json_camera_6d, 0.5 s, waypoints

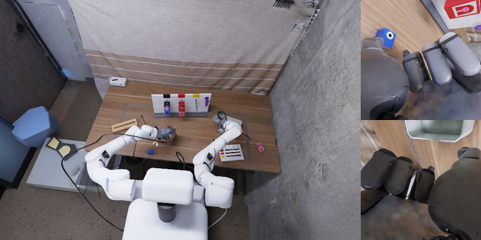R 292 28 1524, 18 34 92, 27 89 -38, 52, tips -27 -133 239, -24 -191 239, -4 -138 138, 19 -142 130, 32 -145 124. L -79 103 1503, -4 -22 98, 100 -2 3, 43, tips -52 142 230, -50 193 231, -18 138 131, 4 142 127, 23 144 123. Camera 1394, 2 -54 -84
{"right": {"position": [0.292, 0.028, 1.524], "rotation": [0.947, -0.314, -0.070, 0.267, 0.888, -0.375], "gripper": 0.052, "thumb": [-0.027, -0.133, 0.239], "index": [-0.024, -0.191, 0.239], "middle": [-0.004, -0.138, 0.138], "ring": [0.019, -0.142, 0.130], "little": [0.032, -0.145, 0.124]}, "left": {"position": [-0.079, 0.103, 1.503], "rotation": [-0.009, -0.976, -0.218, 0.999, -0.017, 0.035], "gripper": 0.043, "thumb": [-0.052, 0.142, 0.230], "index": [-0.050, 0.193, 0.231], "middle": [-0.018, 0.138, 0.131], "ring": [0.004, 0.142, 0.127], "little": [0.023, 0.144, 0.123]}}

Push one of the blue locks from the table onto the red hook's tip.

{"right": {"position": [0.393, 0.019, 1.552], "rotation": [0.985, 0.151, -0.080, -0.169, 0.799, -0.577], "gripper": 0.054, "thumb": [-0.027, -0.133, 0.239], "index": [-0.024, -0.191, 0.239], "middle": [-0.004, -0.138, 0.138], "ring": [0.019, -0.142, 0.130], "little": [0.032, -0.145, 0.124]}, "left": {"position": [-0.078, 0.103, 1.503], "rotation": [-0.009, -0.976, -0.218, 0.999, -0.017, 0.035], "gripper": 0.042, "thumb": [-0.052, 0.142, 0.230], "index": [-0.050, 0.194, 0.231], "middle": [-0.018, 0.138, 0.131], "ring": [0.004, 0.142, 0.127], "little": [0.023, 0.145, 0.123]}}
